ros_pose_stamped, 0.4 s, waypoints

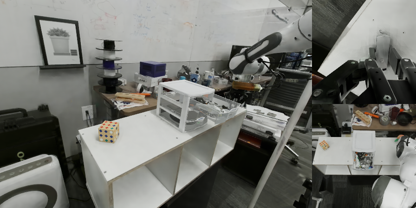R 636 -389 13, -1 0 -100, 77 63 -1, 27. Camera 271 538 365, 70 -59 -39, -62 -78 8
pose: {position: {x: 0.6355, y: -0.3894, z: 0.0127}, orientation: {x: -0.429, y: -0.903, z: 0.003, w: 0.005}}
gripper: {position: 0.0268}

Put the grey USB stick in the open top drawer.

pose: {position: {x: 0.6350, y: -0.3889, z: 0.0089}, orientation: {x: -0.425, y: -0.905, z: -0.001, w: 0.002}}
gripper: {position: 0.0004}
